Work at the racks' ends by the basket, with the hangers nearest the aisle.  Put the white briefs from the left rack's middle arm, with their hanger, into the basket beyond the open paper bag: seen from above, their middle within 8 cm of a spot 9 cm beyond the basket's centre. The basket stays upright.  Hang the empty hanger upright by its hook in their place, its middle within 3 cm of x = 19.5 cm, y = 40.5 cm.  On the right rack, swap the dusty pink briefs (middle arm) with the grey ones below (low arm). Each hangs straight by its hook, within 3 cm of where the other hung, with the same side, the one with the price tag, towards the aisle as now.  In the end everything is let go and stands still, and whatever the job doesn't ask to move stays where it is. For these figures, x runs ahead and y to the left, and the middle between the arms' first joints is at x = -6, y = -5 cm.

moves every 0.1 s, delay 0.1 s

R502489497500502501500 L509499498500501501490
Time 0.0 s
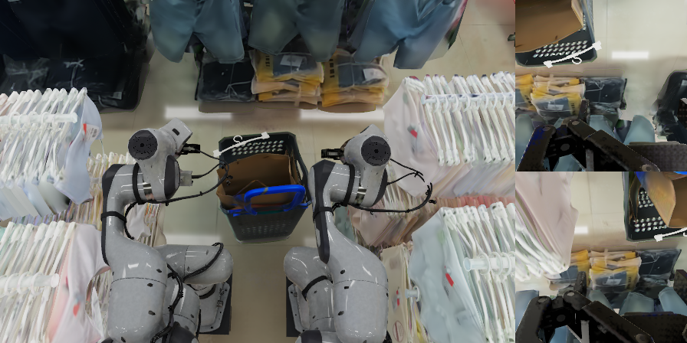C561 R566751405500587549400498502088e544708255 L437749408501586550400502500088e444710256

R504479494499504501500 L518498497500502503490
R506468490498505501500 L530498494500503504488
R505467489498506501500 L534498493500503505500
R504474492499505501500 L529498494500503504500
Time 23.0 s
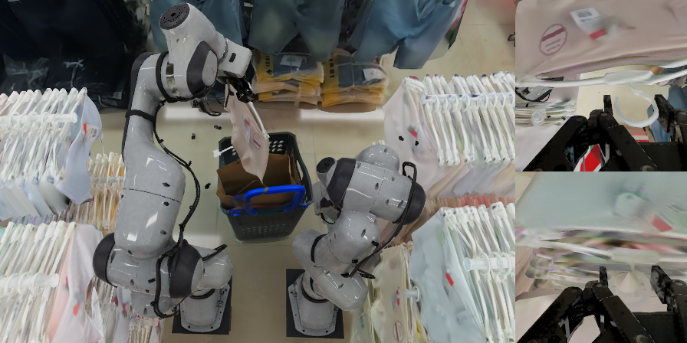C561 R593843394542590490496513599048e565685341 L496695422539589524469489594047e446683298

hold
hold
hold
R498494500
R497488501501500500490
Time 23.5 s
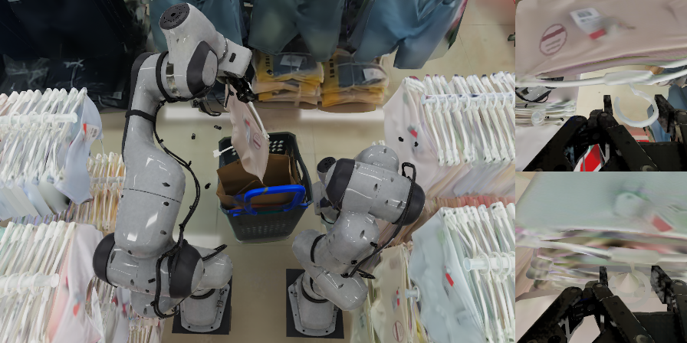C561 R593843394542590490496513599048e563685340 L496695422539589524469489594047e446683298

R496478506501501501490
R495472507501502501490
R495467509500503501490
R494465507500503500490
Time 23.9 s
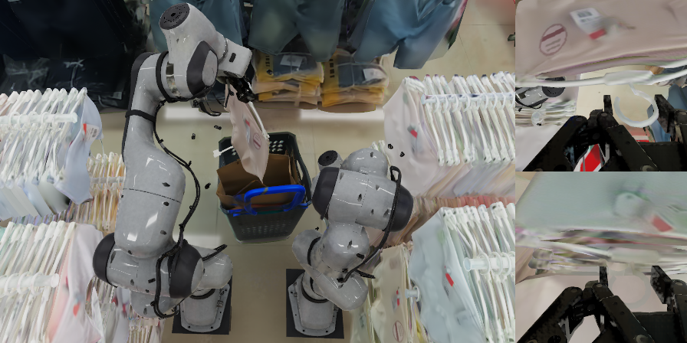C561 R591834397541591491497511599048e554682334 L496695422539589524469489594047e446683298

R493462504500503499490
R492459503500502498490
R490455497500501497490
R490453494500500498490
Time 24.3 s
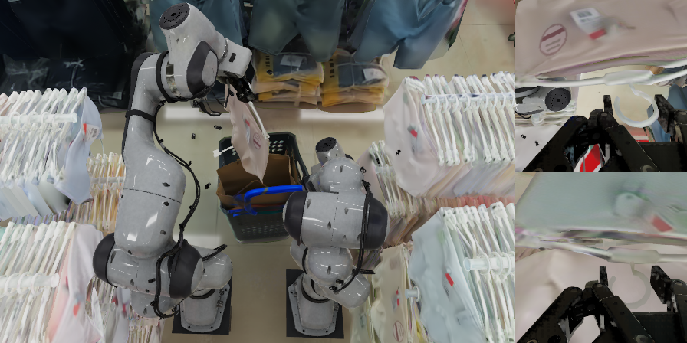C561 R589818399543590490501510599048e539681320 L496695422539589524469489594047e446683298

R494450489500500498490
R497448486501500498490
R500448482501498499490
R501449480501497499490
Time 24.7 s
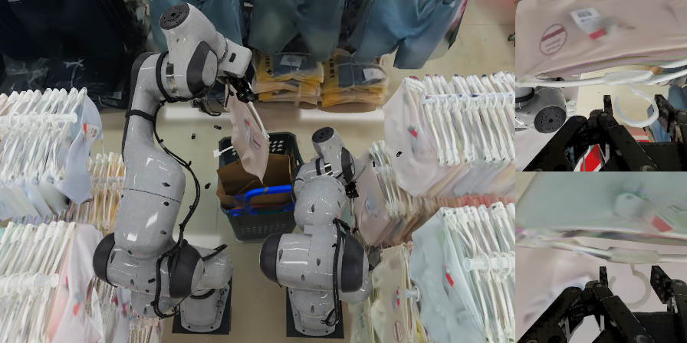C561 R587794395547588492500509600048e526687296 L496695422539589524469489594047e446683298

R501450477500497499490
R501450477500497499490
R499450476500497500490
R499450476499497499490
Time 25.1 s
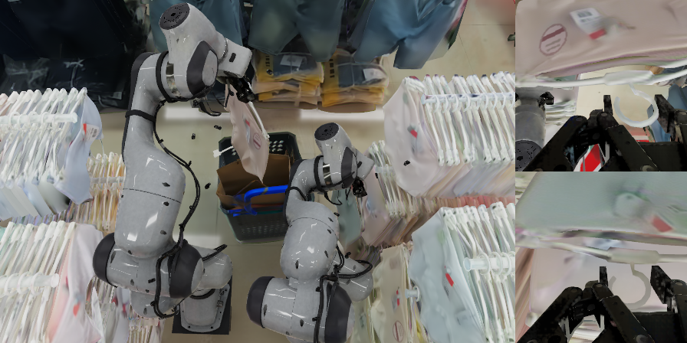C561 R588773385549587495496508600048e520698276 L496695422539589524469489594047e446683298

R498450477499496499490
R499449478499496498490
R502449477498497498490
R502449477497497498490
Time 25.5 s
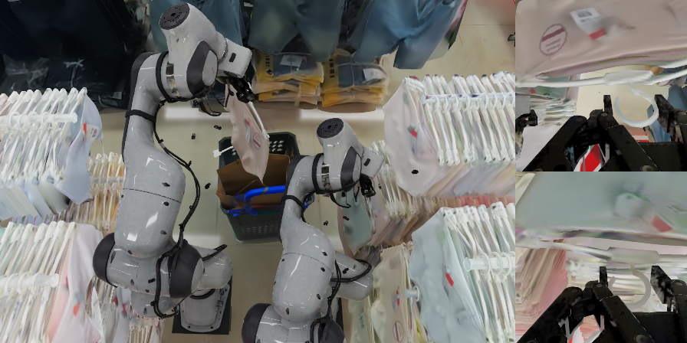C561 R588754378551586497491509599048e518706266 L496695422539589524469489594047e446683298

R503449479498497498490
R504448478498497498490
R502470486
R501491495
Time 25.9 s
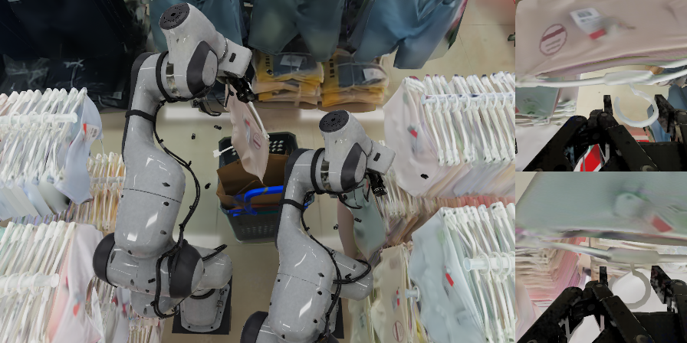C561 R588734369554584497487512598048e517710262 L496695422539589524469489594047e446683298

R502505502
R502502501
hold
hold
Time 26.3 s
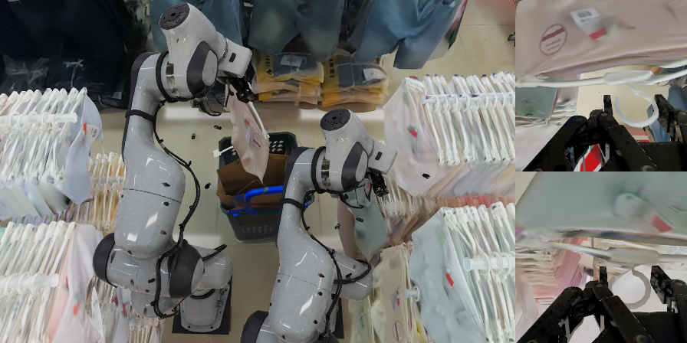C561 R589734369553584497487512598048e517710262 L496695422539589524469489594047e446683298

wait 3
R501495497 L511504503502499500490
R501490494 L522509506505498500490
R502486492500499501490 L532515507507498499490
R503486491 L532516504508499498490
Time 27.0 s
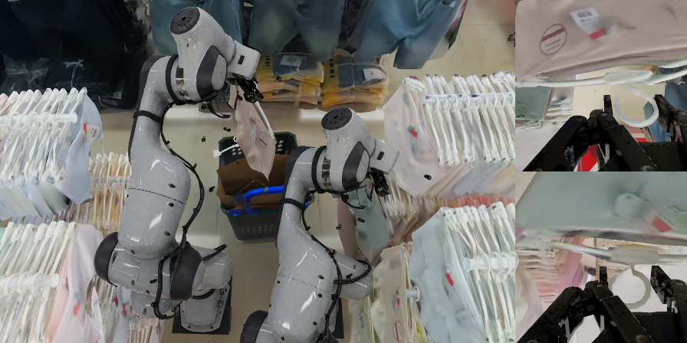C561 R589730367553584497486512598048e517711262 L504698424539587529468483593047e447683297

R504487492500499502490 L528514503507499497490
R503487492 L529516502506499497490
R503485492500500502490 L530518501506500497490
R504485492499500502490 L531518500506500496490
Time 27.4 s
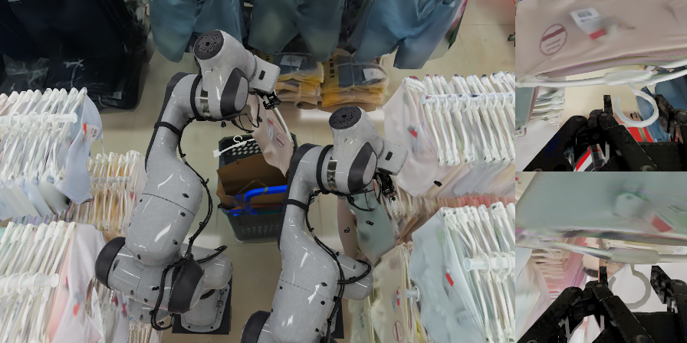C561 R590725364552586497485512598048e517710262 L516704425542583537467476591047e447684293

R504484492 L529520497505501495490
R505484492499499502490 L528521496505502495490
R504484492 L527522496505502496490
R504484492499499502490 L525524495503502496490
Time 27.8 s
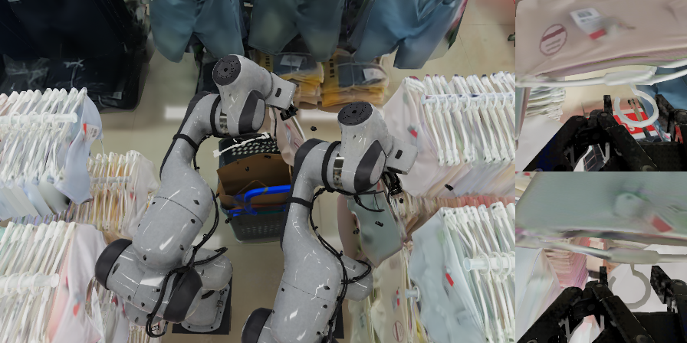C561 R592718360549587497484512598048e518709263 L528713424547578542467472590047e446685291

R504484493 L523525493502503495490
R504485493 L520524493501504495490
R504486494499500501490 L519526492501504496490
R503487494 L518528491500505497490
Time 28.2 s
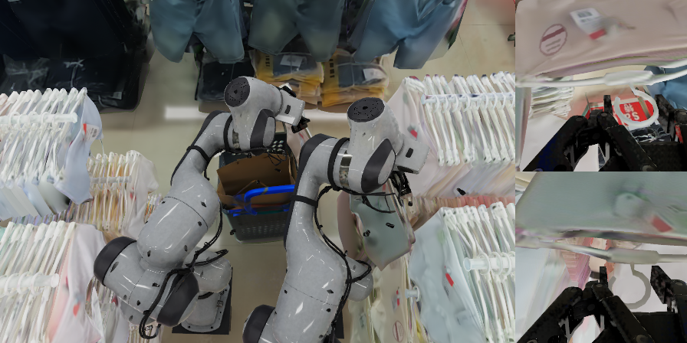C561 R593712357549587497483513598048e518708263 L536722421553575541469472591047e445685291

R504486495 L516527491500505497490
R503487495 L513528491499505497490
R501488496499500501490 L512529490499506497490
R501488497 L513532489499507498490
